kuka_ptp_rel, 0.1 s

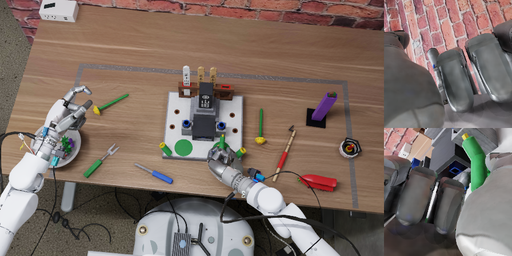R joints -68 -53 -27 -127 -153 18 -12, 458 -68 68, 94 1 -35, 1 -100 2, 28, tips -24 -145 239, -21 -179 239, -2 -142 143, 18 -144 136, 36 -150 126. L joints 98 60 -18 -108 -63 -22 -12, 482 333 321, 37 -91 18, 89 29 -34, 30, tips -47 143 232, -45 180 232, -14 143 136, 7 145 130, 26 151 122. Camera -9 -10 1352, 38 4 -92, 10 -100 0

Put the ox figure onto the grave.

R: PTP_REL {A1 -1.58, A2 -1.07, A3 1.02, A4 -2.07, A5 0.56, A6 0.43, A7 0.90}
R: GRIP(30.1)
L: GRIP(32.1)
